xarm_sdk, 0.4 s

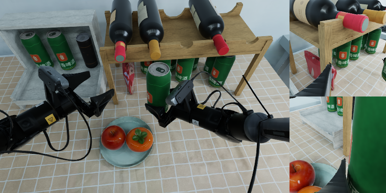R 348 -91 147, 66 70 -28, 73 -69 -2, 65. L 358 69 228, 65 -75 -13, -75 -66 3, 98. Camera 13 -37 595, 62 -4 -79, -10 -99 -3
right.set_servo_cartesian([347.9, -91.4, 146.8, -175.3, -73.9, 42.0])
right.set_gripper_position(557)
left.set_servo_cartesian([357.8, 69.2, 228.4, 166.1, -82.3, -34.7])
left.set_gripper_position(838)

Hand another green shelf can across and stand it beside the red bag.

right.set_servo_cartesian([374.3, -108.6, 131.0, -176.5, -79.4, 36.4])
right.set_gripper_position(429)
left.set_servo_cartesian([399.4, 106.4, 218.5, 169.6, -82.5, -29.9])
left.set_gripper_position(832)
